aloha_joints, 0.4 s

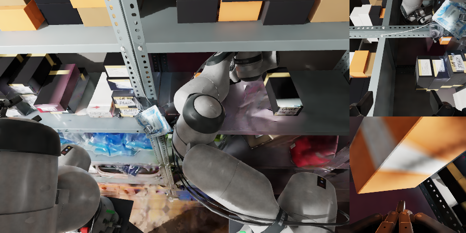R joints 69 78 -82 -109 139 83 102, 708 -52 92, 35 79 -49, -69 58 43, 0. L joints 74 -44 30 -165 -50 68 -145, 195 428 340, 82 -58 0, 0 0 -100, 89. Camera -114 -64 796, 57 13 -81, 15 -99 -5
[1.286, -0.764, 0.524, -2.881, -0.874, 1.178, -2.522, 0.99, 1.200, 1.361, -1.432, -1.899, 2.428, 1.453, 1.780, 0.00]

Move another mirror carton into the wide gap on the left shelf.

[1.286, -0.764, 0.524, -2.881, -0.874, 1.178, -2.522, 1.00, 1.216, 1.368, -1.413, -1.891, 2.424, 1.541, 1.907, 0.00]
